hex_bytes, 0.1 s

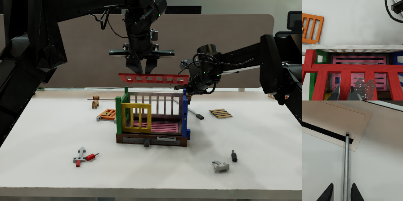R 135 279 910, -31 59 75, 92 -1 38, 21. L -20 161 697, 5 86 50, 99 0 -11, 12. Camera 343, 0 32 95, 100 0 0

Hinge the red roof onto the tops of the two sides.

800800800800800800C1F7EA7F7822800800800FFF
